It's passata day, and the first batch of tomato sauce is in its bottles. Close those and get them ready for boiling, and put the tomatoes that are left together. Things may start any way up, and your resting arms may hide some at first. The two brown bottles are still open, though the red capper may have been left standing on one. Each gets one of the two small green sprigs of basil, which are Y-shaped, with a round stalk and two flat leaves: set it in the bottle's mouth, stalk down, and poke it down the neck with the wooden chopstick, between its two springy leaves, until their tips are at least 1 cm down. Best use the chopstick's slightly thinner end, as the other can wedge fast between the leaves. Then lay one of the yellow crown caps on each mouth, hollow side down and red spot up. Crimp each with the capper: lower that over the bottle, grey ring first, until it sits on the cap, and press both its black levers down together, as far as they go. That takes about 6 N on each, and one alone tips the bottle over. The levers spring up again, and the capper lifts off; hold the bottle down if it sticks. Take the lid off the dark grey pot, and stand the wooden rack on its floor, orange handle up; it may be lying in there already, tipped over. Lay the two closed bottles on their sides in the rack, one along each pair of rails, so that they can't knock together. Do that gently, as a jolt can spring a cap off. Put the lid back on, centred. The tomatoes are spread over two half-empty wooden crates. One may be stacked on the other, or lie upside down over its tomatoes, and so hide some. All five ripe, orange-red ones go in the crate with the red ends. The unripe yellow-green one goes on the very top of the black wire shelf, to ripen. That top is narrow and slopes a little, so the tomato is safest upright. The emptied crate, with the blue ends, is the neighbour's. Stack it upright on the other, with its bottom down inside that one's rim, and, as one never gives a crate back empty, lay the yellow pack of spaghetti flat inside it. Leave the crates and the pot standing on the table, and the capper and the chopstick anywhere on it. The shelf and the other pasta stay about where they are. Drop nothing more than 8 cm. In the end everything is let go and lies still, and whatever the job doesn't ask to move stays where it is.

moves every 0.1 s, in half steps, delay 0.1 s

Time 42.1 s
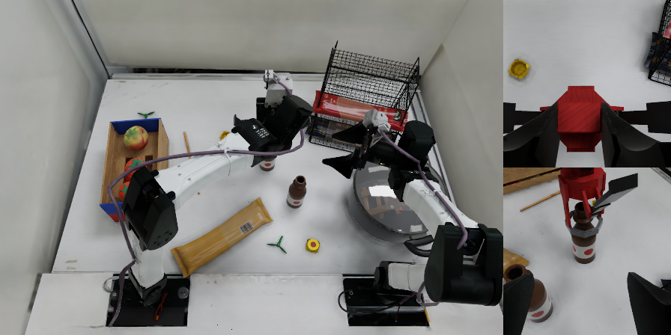C561 R550683364408505538539501592080 L514679385495545589600503504032

L498492499
L498496499
L498494499
L500494497
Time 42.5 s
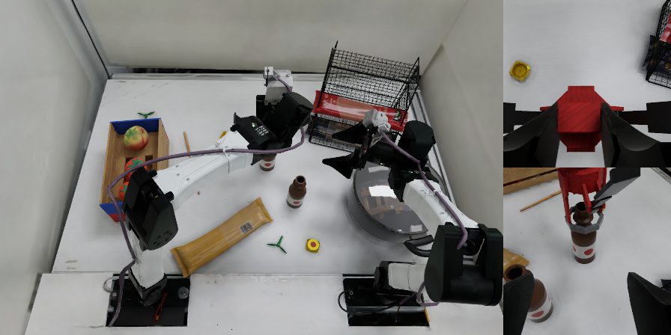C561 R550683364408505538539501592080 L514676385496545589600502504032

L498494499
L498494499
L498494499
L500494500
